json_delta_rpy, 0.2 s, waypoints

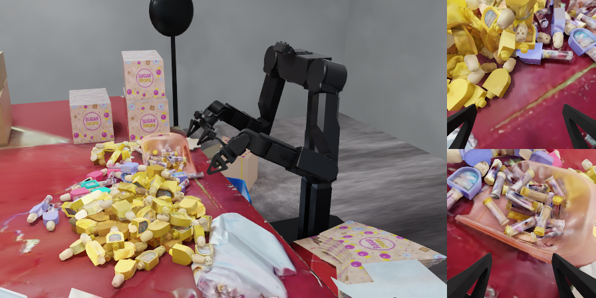R 441 -138 120, 70 5 -71, 39 -87 32, 68. L 477 221 125, 66 -27 -70, -50 -86 -14, 99. Camera 995 1745 787, -32 -88 -34, -94 35 0

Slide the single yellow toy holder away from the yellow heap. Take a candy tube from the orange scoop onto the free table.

{"right": {"position": {"x": 7.8, "y": 20.4, "z": 3.6}, "rotation": {"roll": -6.3, "pitch": 4.9, "yaw": 4.7}, "grip": 0.59}, "left": {"position": {"x": 12.6, "y": 5.5, "z": -1.8}, "rotation": {"roll": 4.2, "pitch": 5.7, "yaw": -5.7}}}
